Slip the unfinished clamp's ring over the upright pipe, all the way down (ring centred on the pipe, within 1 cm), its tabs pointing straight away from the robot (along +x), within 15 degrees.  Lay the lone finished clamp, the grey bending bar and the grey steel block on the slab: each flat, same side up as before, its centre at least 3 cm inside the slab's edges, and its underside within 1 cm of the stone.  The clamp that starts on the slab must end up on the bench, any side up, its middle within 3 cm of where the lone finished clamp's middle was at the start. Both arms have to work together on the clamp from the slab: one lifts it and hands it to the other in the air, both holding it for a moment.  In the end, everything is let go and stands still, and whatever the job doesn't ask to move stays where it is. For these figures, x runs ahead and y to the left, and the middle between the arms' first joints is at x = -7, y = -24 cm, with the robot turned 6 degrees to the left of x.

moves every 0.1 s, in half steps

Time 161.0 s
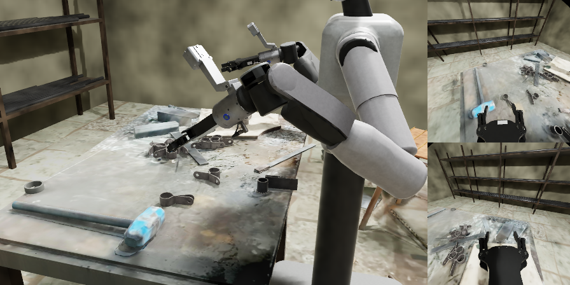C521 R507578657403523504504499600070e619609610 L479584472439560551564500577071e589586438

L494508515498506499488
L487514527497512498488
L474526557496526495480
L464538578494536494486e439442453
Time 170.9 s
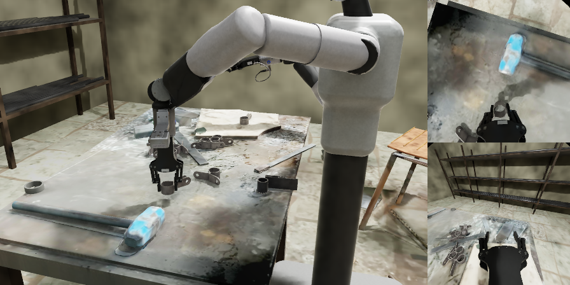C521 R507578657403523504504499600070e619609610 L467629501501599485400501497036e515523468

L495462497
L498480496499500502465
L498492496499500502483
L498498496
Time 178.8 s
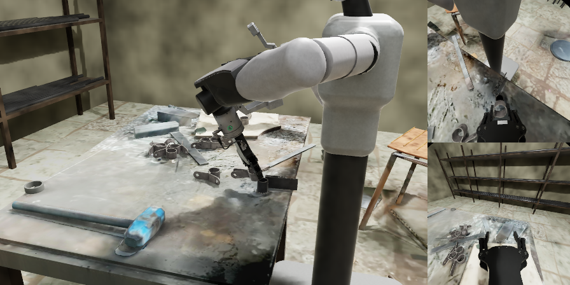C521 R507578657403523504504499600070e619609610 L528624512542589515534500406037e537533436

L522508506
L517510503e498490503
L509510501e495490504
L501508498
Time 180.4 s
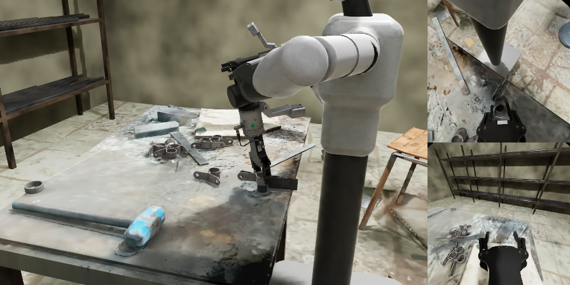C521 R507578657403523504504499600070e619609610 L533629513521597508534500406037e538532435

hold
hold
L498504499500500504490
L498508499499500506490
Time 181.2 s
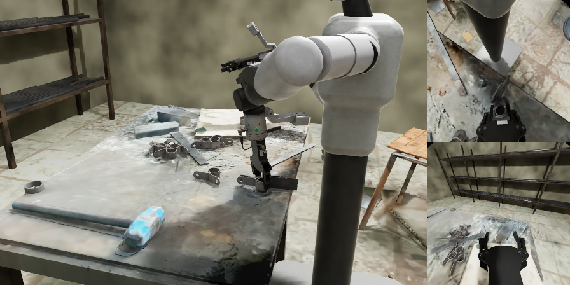C521 R507578657403523504504499600070e619609610 L533634513514599506533501406037e536533436

L501520498e497518501
L501512498
L500506500500498500514
L498502499499498502513
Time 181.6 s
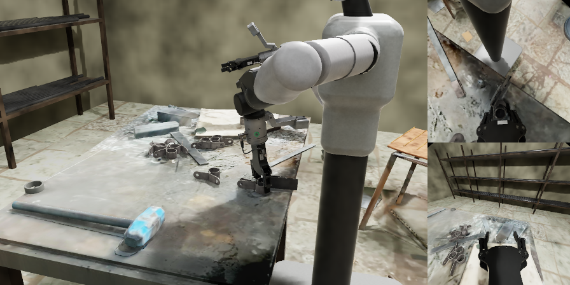C521 R507578657403523504504499600070e619609610 L533636513514599506534501406042e536535437

L498502499499500502511
hold
hold
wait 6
R500506484501496498500 L500486500
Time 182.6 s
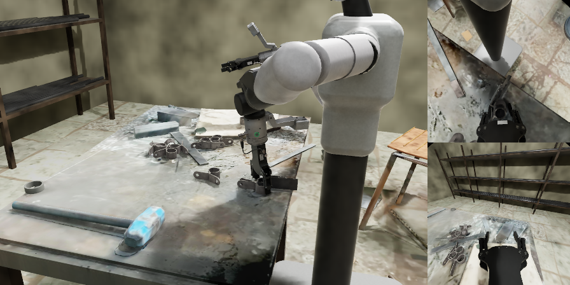C521 R507578657403523504504499600070e619609610 L533636513514599505534500406049e536535437

R499512467500490496500 L500472500
R498524432501480491500 L487448499502496497500
R497534406500474488500 L476432498503492495500
R497542387501468487495 L440432492511478490500
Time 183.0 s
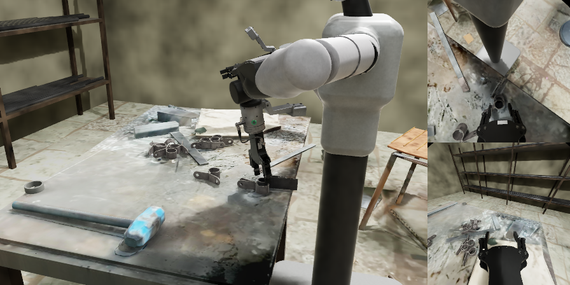C521 R506584642405529489488500599070e623609611 L531625512519598507537500407049e540533434

R498546381502466485495 L418438487515468483500
R499546379505466484495 L392448479515458479500
R498546376505464484500 L386454477517456475500
R498546376505464484500 L381462474519456476500
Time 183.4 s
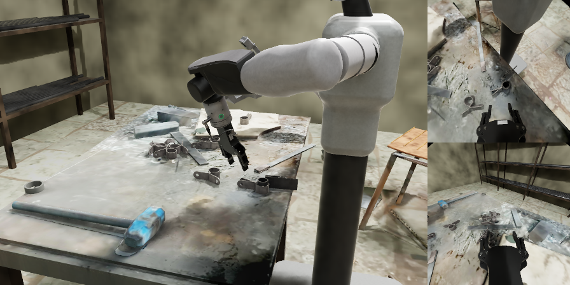C521 R506593617414540468465500594065e626608614 L512615509532591526561501421049e542533432

R497546378506466485500 L382466473520456477500
R495544377507466488500 L384474472522454478506
R495542377507466488500 L387480471523454481506
R493544378508466486494 L396484472523458481505
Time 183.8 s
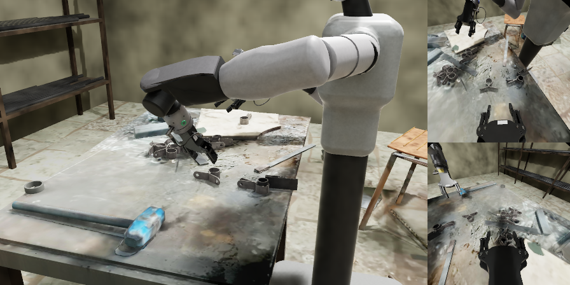C521 R505602592428549451444500583064e623607619 L490608505534579552583502444054e537532436

R490544378510466487494 L402486470522460483500
R490542378511466490494 L426490473513472489500
R490542378511466490500 L449496477506482494500
R490542378511466490500 L477500489499492497500
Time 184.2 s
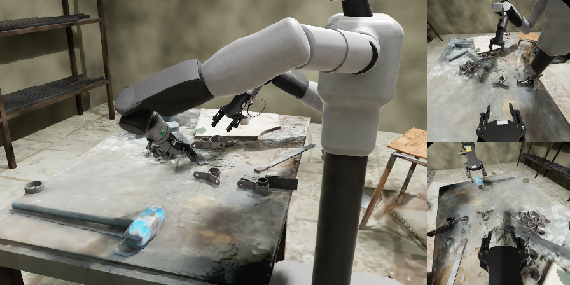C521 R503612568446559440426500567057e610606622 L477606502529570566591500460055e530527443

R488540377512466491500 L492502490
R489536385511468493500
R489534392511470493500
R491524421507478495500
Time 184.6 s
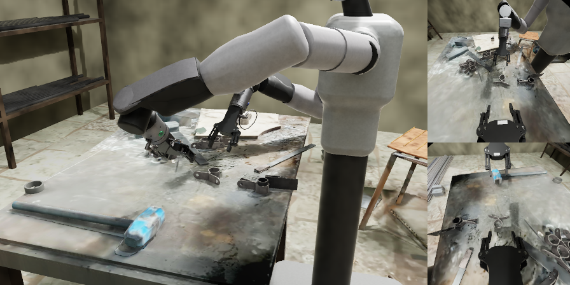C521 R502620546463566435413500550057e595605619 L477607501529570565592500460055e529526444

R492514447505486499500
R495506476503494499500e476490502
R501500491e489494507
R498502503
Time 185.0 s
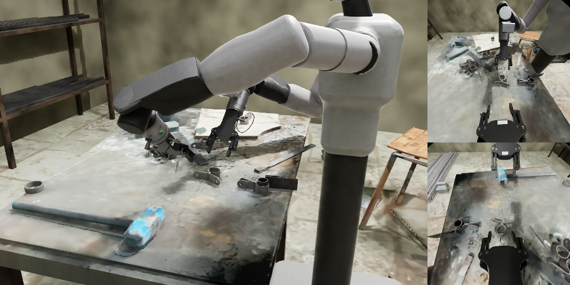C521 R501620541466567434411500546057e590603618 L477606501529571565592500460055e530526444

hold
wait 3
R496512495
R494522490
R491540476
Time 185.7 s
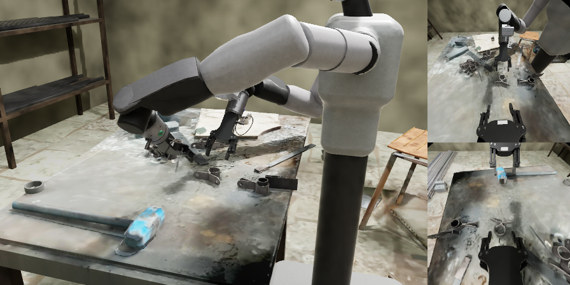C521 R500624540466568435411499546057e590604617 L477606501528571565592500460055e530526444

R489556468
R492558470
R494552475
R496534484
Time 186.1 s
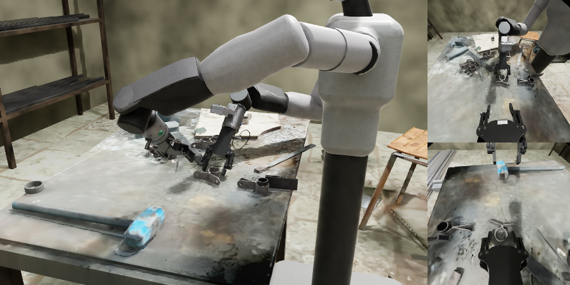C521 R497634535466568435411500546057e591605613 L477606501528571565592500460055e530526444

R499520490
R500506496500502500460
R502502497500502500460
R503500495498500499460
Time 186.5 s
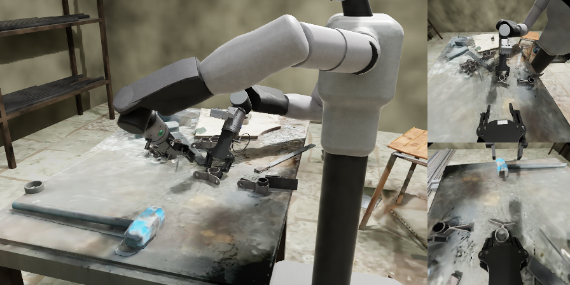C521 R497636535465568435412500547036e591606612 L477606501528571565592500460055e530526444

R502498497498500499465
R502498497500500500465
R501498498500500500465
R501486498
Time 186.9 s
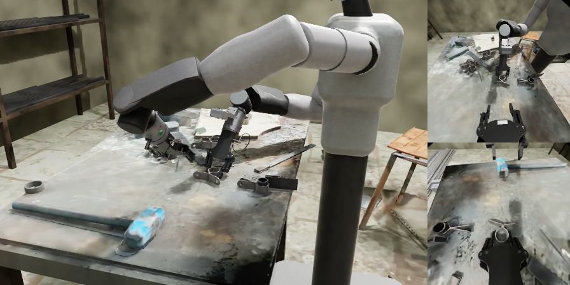C521 R498636535466568435412500547036e591605612 L477606501528571565592500460055e530526444

R501476498
R498452499e479488516
R497438501e473486519
R494444503
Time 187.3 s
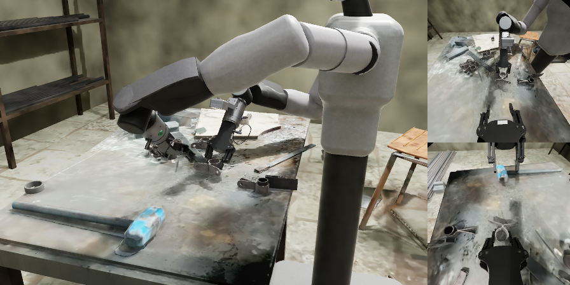C521 R498627534466568435412501547036e588604614 L477606501528571565592500460055e530526444

R497460501
R500480500
R499492502
hold
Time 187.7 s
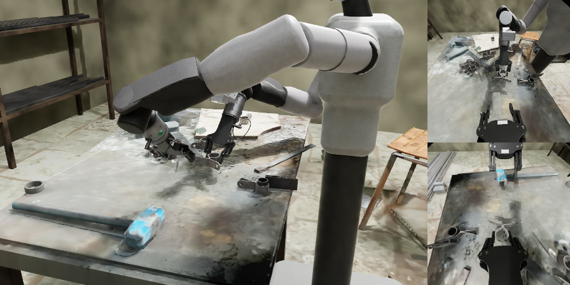C521 R497623534465568435412500547036e587603615 L477606501528571565592500460055e530526444

hold
R502496517
R504496537
R507492578
R514490608
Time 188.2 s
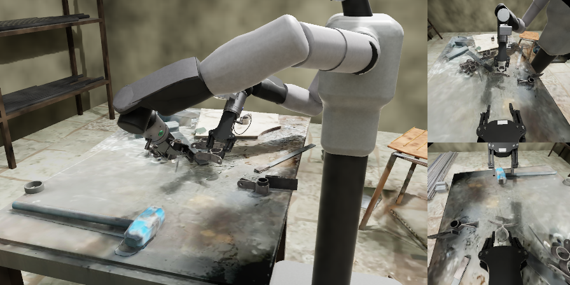C521 R499622544466568434411501546036e590602621 L477606501528571565592500460055e530526444

R514490631
R515490636
R513490640
R514490638e546456585
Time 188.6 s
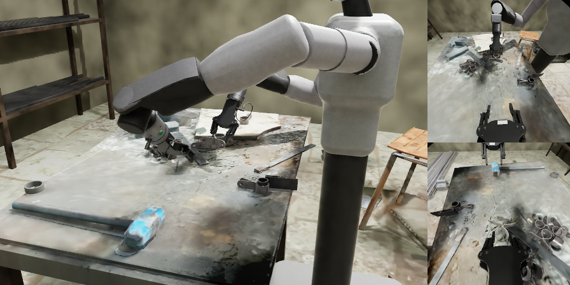C521 R502620567466567434411500546036e597598634 L477606501528571565592500460055e530526444

R516494639e548448584
R515500645504506500490
R516506644503508499490
R518510640501508498490
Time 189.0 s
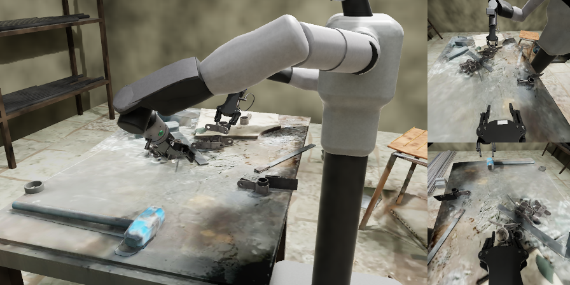C521 R506619597464567435412500548036e608588649 L477606501528571565592500460055e530526444

R518514640501508498490e544440556
R518514640503508499490e538434554
R519518646506508497490
R519514638501508498490
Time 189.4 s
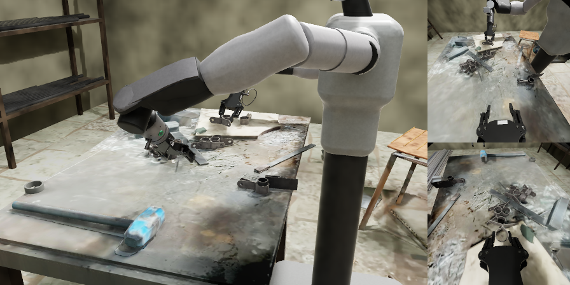C521 R510621623462567437414500551036e614579657 L477606501528571565592500460055e530526444

R514526615500506500490
R510538589501506498490e503470518
R506546550e498474515
R504548528
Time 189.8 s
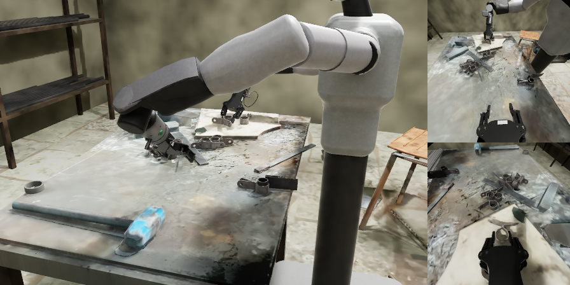C521 R512628638461568438416500554036e615574660 L477606501528571565592500460055e530526444

R501534505
R499520502
R499508502500500500519e499490506
R499502502500500500519e500488507
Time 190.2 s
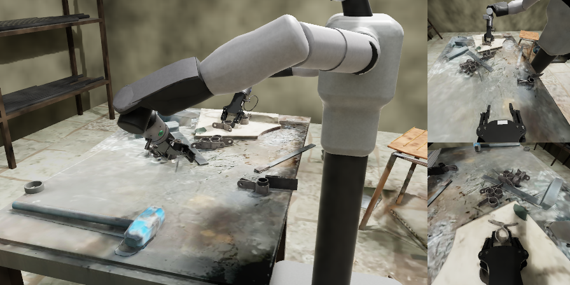C521 R512632638461567437416501554043e614574660 L477606501528571565592500460055e530526444

R500500504502500501517
hold
hold
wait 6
R502486501
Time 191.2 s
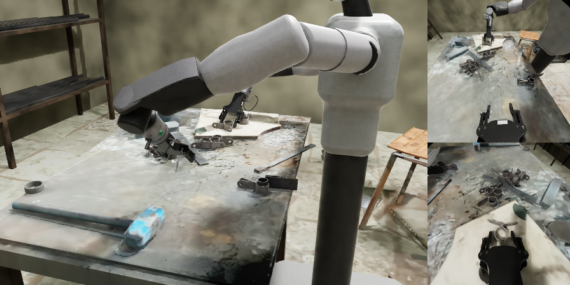C521 R512632639460568438416500554054e615573660 L477606501528571565592500460055e530526444

R502472504
R493448508501504498500
R483432509501508498500e502464517
R441434502502518501500e480478511
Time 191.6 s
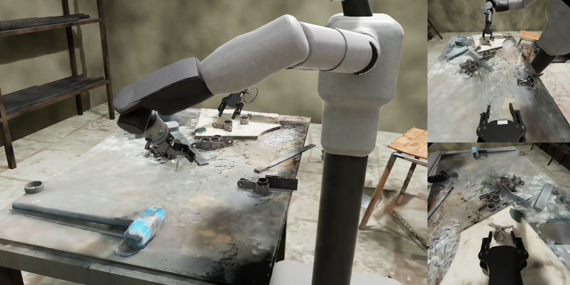C521 R509622640458568440419502558054e614570662 L477606501528571565592500460055e530526444

R409452500504526500500
R381464486502532501500
R365470481501536503500
R360478478501538503500
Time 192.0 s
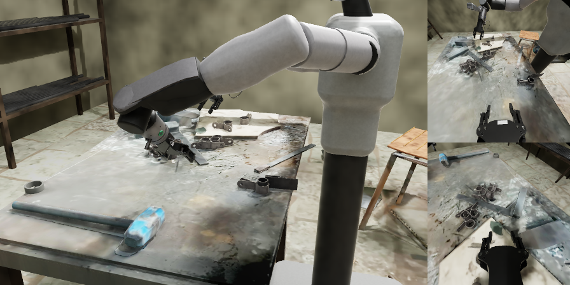C521 R486617639445570454436500577054e601573658 L477606501528571565592500460055e530526444

R357484479500538500500
R365492477500536500500
R370494477500536500500
R405496479498526499500
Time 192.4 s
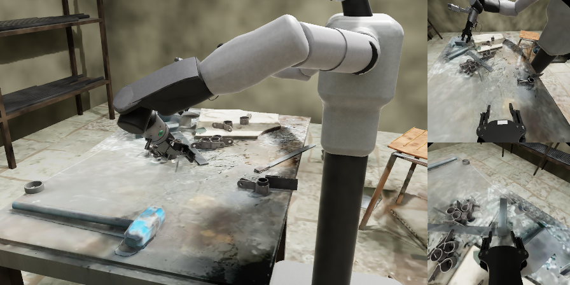C521 R462617638436571471458499591054e584578650 L477606501528571565592500460055e530526444

R434494482497516501500
R466496494499508502500
R489496496
hold
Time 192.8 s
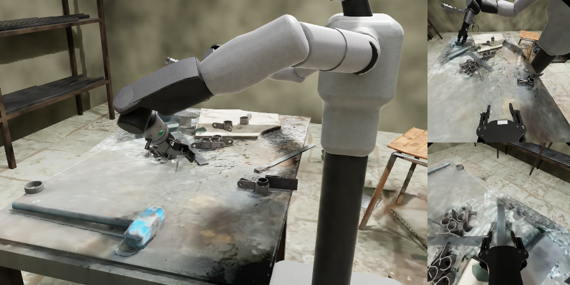C521 R454616635434570474464500593054e577578645 L477606501528571565592500460055e530526444

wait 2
R492506498501500498500
R484514495502500497500
R469530486502498492500
R457542482503496490500
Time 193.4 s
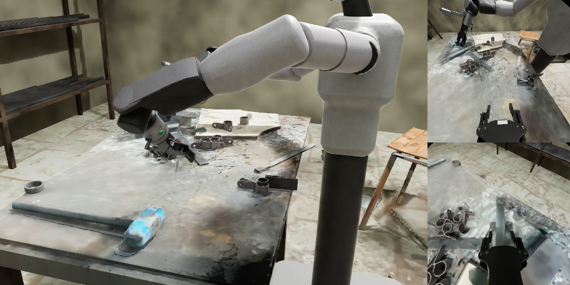C521 R450621635437573475463500593054e572576642 L477606501528571565592500460055e530526444

R453546477503496490500
R452548479503498490500
R465542484501500494500
R478534487
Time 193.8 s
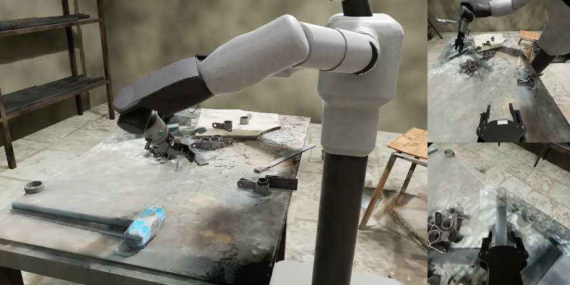C521 R442630631440576476462500593054e561571633 L477606501528571565592500460055e530526444

R490524494
R496516495
R497506498501498498460
R498502499501498498460
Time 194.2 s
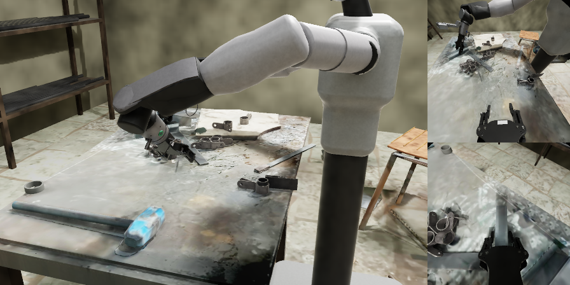C521 R441633631441577476462500593038e558570631 L477606501528571565592500460055e530526444

R498498496500500500460
R499498497500500500467
R499498497500500500467
R499498497500500500467
R499484497
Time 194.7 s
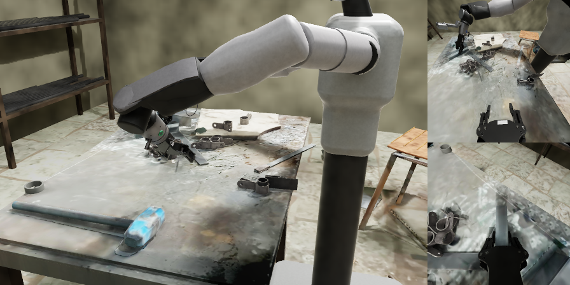C521 R442633631442578476462500593034e558569631 L477606501528571565592500460055e530526444

R498470499
R496438500
R489410498
R482408494499498509490
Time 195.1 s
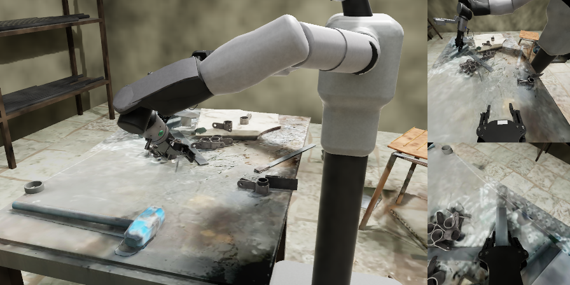C521 R443626631444579477463501593034e559569633 L477606501528571565592500460055e530526444

R481422496499498509490
R486448496499498506490
R486464496499498506490
R486472496500498507490
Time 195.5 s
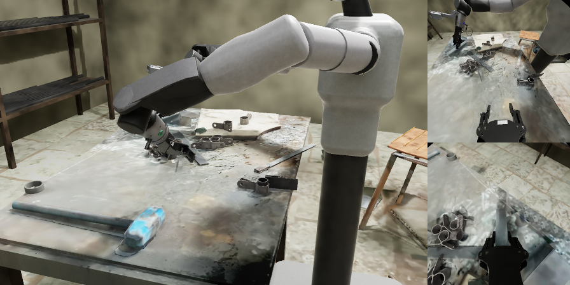C521 R443622631443579476463501593034e560568635 L477606501528571565592500460055e530526444

R488474497500498507490
R488474497499498506490
R489474496
R490478497
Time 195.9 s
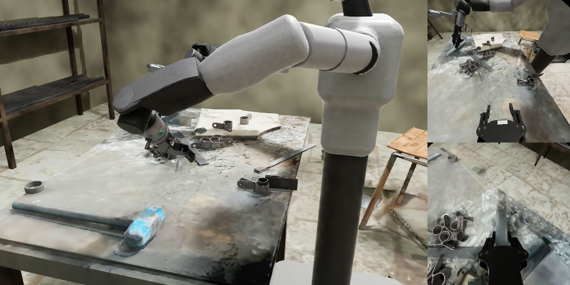C521 R442620631443578476462501593034e560567635 L477606501528571565592500460055e530526444

R492484498
R496492500
R497496501
hold
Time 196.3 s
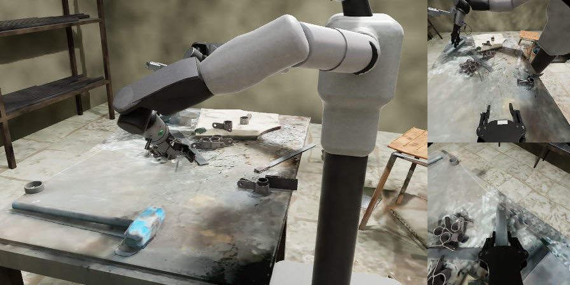C521 R441618631441577476462500592034e560567635 L477606501528571565592500460055e530526444

hold
R515498506500496500490
R529498514500492500490
R562500541502484501490
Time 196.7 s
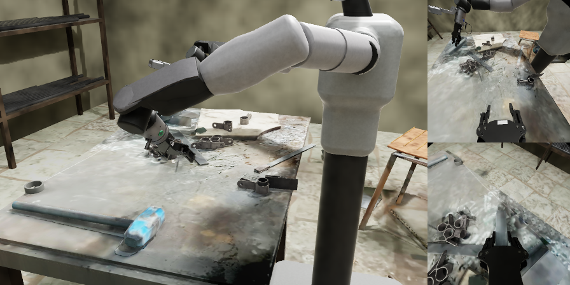C521 R445617632442576472457501590034e563567639 L477606501528571565592500460055e530526444

R591504558503478499490
R609506575501476498490
R614506578501474498490
R615508577501478498490
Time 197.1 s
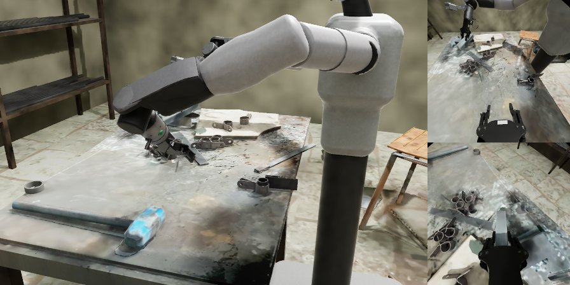C521 R465616644448576461440500580034e578568652 L477606501528571565592500460055e530526444

R615508577501482498490
R616514575501488498490
R615516577501492498490
R616520575502494497490
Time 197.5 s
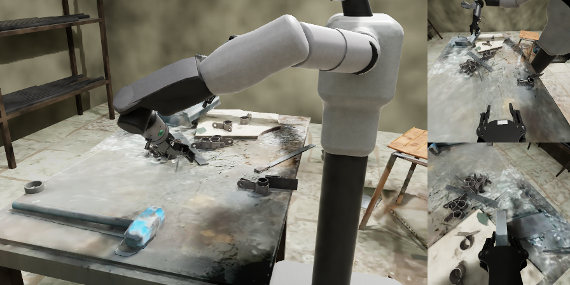C521 R485617656452576456432499574034e593566660 L477606501528571565592500460055e530526444

R614522574500496496490
R595538563
R575552553501502494490
R544556528e522492506
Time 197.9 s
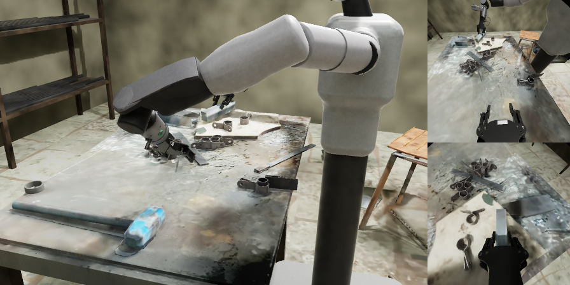C521 R503623667454577455430499571034e606564664 L477606501528571565592500460055e530526444

R520552514e505494503
R509538508
R509530508
R512528507501502494523
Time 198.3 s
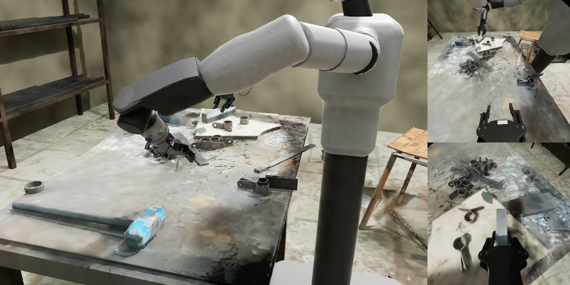C521 R503626668453576455429499571034e606563664 L477606501528571565592500460055e530526444

R515528506501502494523
R517528507501502494520
R518528506500502493505
R518526506500504493500
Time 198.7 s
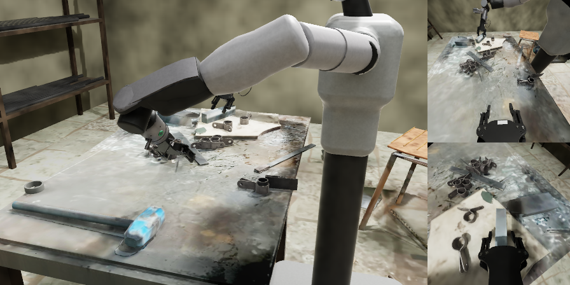C521 R503626668453576455429498571055e606564664 L477606501528571565592500460055e530526444

R518526506500504493500
R513518505
R507510504
R505506503
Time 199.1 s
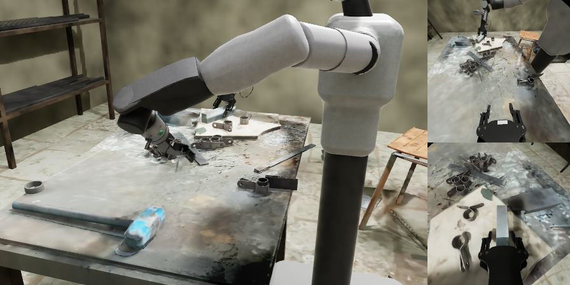C521 R504629669454577455430500572055e606564664 L477606501528571565592500460055e530526444

R503504502
hold
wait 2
R502486501
R503472502
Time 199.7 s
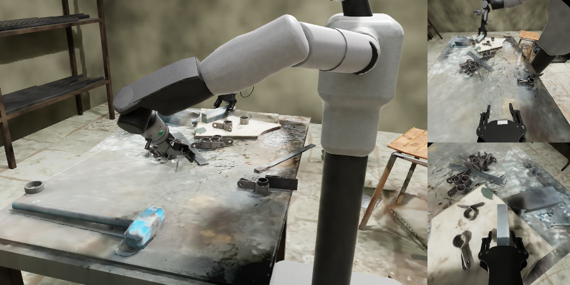C521 R506628669455577455430501572055e607563664 L477606501528571565592500460055e530526444

R511446502502496501500
R518428501502492501500
R552442498502478501490
R584466491502464501490
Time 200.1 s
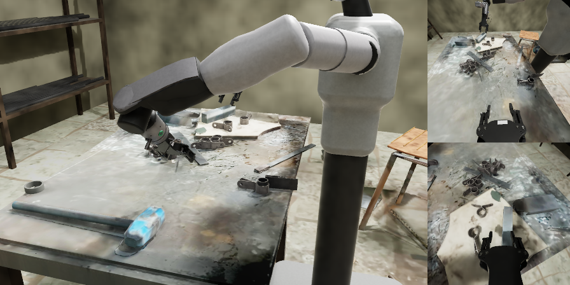C521 R514617668461578451422500563050e612557666 L477606501528571565592500460055e530526444

R610496490499460502484
R619510486496460502489e547428514
R597516496498472499493
R564506501499482502500
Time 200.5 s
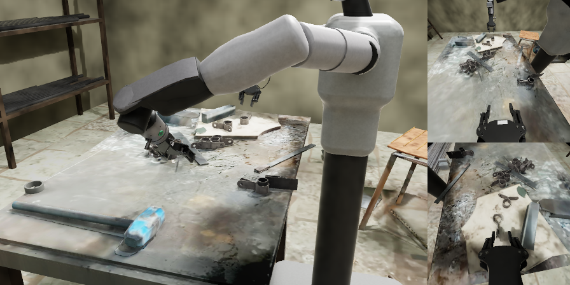C521 R534620665473576440409501542037e619548668 L477606501528571565592500460055e530526444

R528498500499492502500
R504496500
R494494499
R497496498
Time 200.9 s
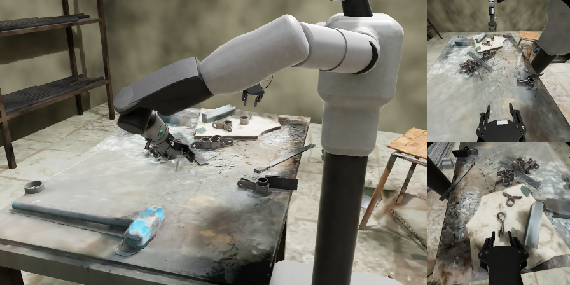C521 R536619666474576440409501541036e620545669 L477606501528571565592500460055e530526444

R497496498
R497498498
R497498498
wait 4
R499510495
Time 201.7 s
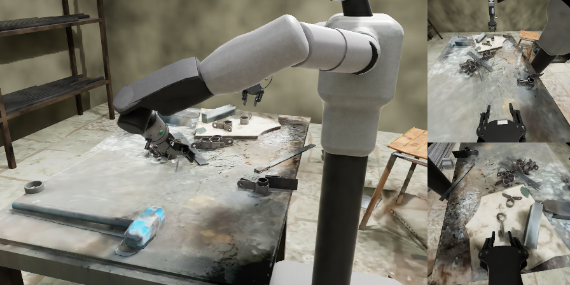C521 R536619666474575440409500540036e620545669 L477606501528571565592500460055e530526444

R496520491500498500500
R495540481
R493554477500498500500
R498556480
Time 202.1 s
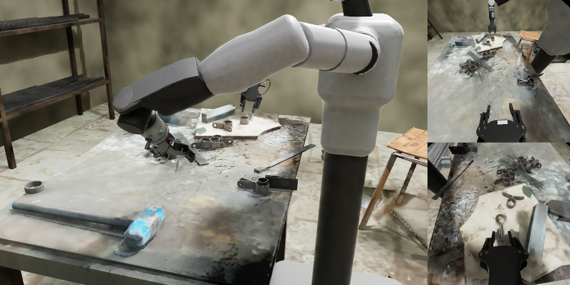C521 R534625662473575439408499539036e618547669 L477606501528571565592500460055e530526444

R499550486
R501534491
R503522495
R503510499501498498464
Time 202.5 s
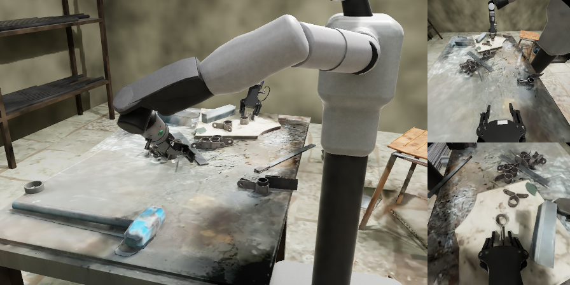C521 R533632660474575439408500539030e615549668 L477606501528571565592500460055e530526444

R502504501501498498464
R502502501500500500476
R501500503500500500489
R501500503500500500490
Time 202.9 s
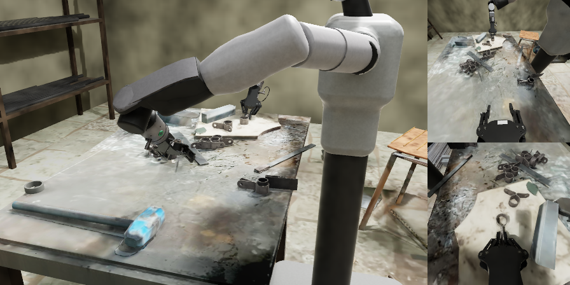C521 R534633660475575439408500538011e615549668 L477606501528571565592500460055e530526444

R501500503500500500490
R502490501
R502478501
R499458502
